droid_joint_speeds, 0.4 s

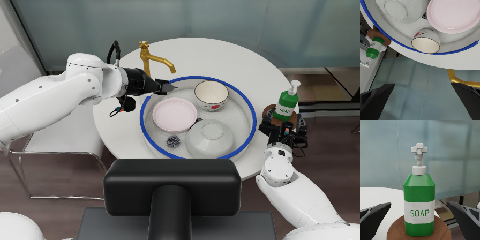R joints -85 -46 60 -92 39 -14 -45, 545 -369 146, 93 -36 1, -36 -93 1, 72. L joints 15 -33 -15 -108 73 -34 -18, 531 45 299, 58 -61 -55, 57 78 -26, 71. Camera -54 -11 818, 65 0 -76, 1 -100 0

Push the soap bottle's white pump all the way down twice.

[0.00, -0.01, 0.00, 0.00, -0.01, 0.00, 0.00, 0.00, 0.00, 0.00, 0.00, 0.00, 0.00, 0.00, 0.00, 0.00]
